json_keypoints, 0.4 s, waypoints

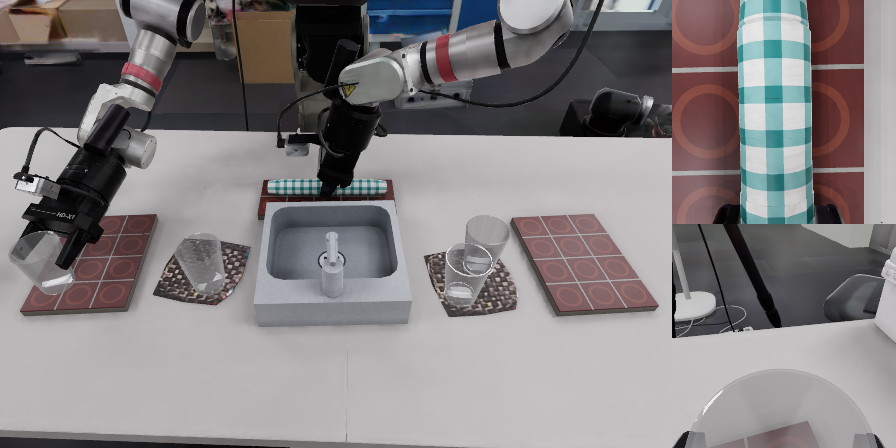R 354 -435 77, 94 -22 -26, -22 -97 0, 66. L 118 2 35, 1 -31 -95, -100 -1 -1, 32. Camera 811 32 600, -72 -1 -69, -2 100 0
{"right": {"points": [241.0, -408.9, 108.1, 363.7, -392.9, 77.1, 344.4, -477.0, 77.5]}, "left": {"points": [117.0, 38.9, 149.1, 92.0, 1.5, 34.9, 143.7, 1.9, 35.1]}}

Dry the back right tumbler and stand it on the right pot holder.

{"right": {"points": [241.1, -408.1, 117.3, 359.0, -412.3, 85.8, 348.7, -456.5, 86.0]}, "left": {"points": [117.8, 40.3, 157.7, 108.5, 2.3, 43.8, 128.5, 2.6, 43.9]}}
